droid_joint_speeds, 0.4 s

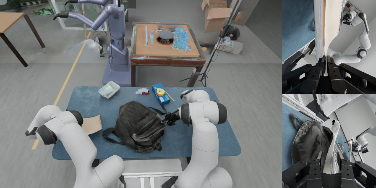R joints 9 41 -21 -112 58 77 89, 429 -130 105, -46 86 -24, 32 41 85, 30. L joints 41 59 19 -82 -38 51 0, 328 514 115, -17 -98 -7, 57 -15 81, 3. Camera -98 78 1133, 62 -1 -78, 2 -100 3

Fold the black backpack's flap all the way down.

[-0.01, -0.07, 0.01, -0.19, 0.05, 0.29, -0.66, 0.54, -0.05, -0.11, -0.01, -0.20, 0.32, 0.43, 0.59, 1.00]
